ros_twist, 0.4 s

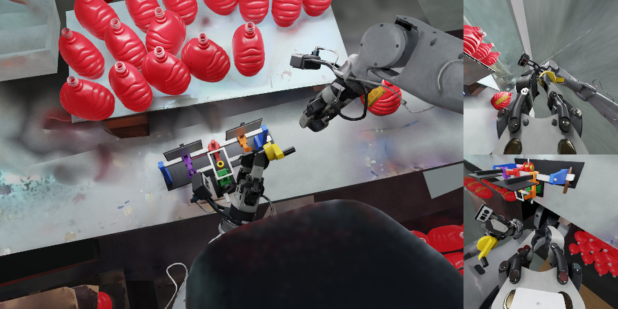R 445 -215 264, -12 56 -82, 16 -81 -57, 16. L 380 -79 315, 69 -43 58, -63 4 78, 7. Camera 163 35 1042, 31 -8 -95, -26 -97 0

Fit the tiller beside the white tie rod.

right_twist: {linear: {x: -0.035, y: 0.034, z: 0.045}, angular: {x: 0.34, y: 0.52, z: -0.32}}
right_gripper: {position: 0.017}
left_twist: {linear: {x: 0.000, y: 0.000, z: 0.000}, angular: {x: 0.00, y: 0.00, z: 0.00}}
left_gripper: {position: 0.000}
